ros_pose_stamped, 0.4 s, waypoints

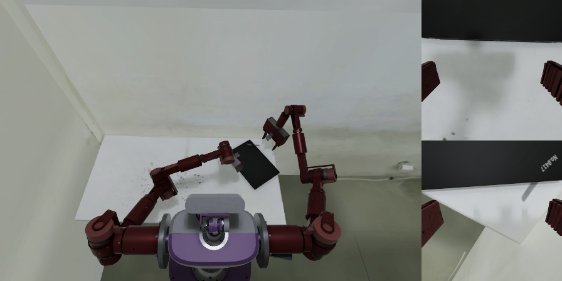R 630 -379 129, -5 12 -99, 87 50 2, 92. L 469 -137 137, 15 -26 -95, -82 -57 2, 92. Camera -138 21 1283, 56 -2 -83, -1 -100 1
right_pose: {position: {x: 0.6297, y: -0.3791, z: 0.1292}, orientation: {x: -0.500, y: -0.864, z: -0.040, w: 0.054}}
right_gripper: {position: 0.0920}
left_pose: {position: {x: 0.4695, y: -0.1374, z: 0.1375}, orientation: {x: 0.876, y: -0.458, z: 0.128, w: 0.080}}
left_gripper: {position: 0.0920}

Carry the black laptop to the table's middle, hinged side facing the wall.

right_pose: {position: {x: 0.6327, y: -0.3771, z: 0.1119}, orientation: {x: -0.481, y: -0.874, z: -0.033, w: 0.056}}
left_pose: {position: {x: 0.4728, y: -0.1585, z: 0.1157}, orientation: {x: 0.870, y: -0.470, z: 0.129, w: 0.076}}
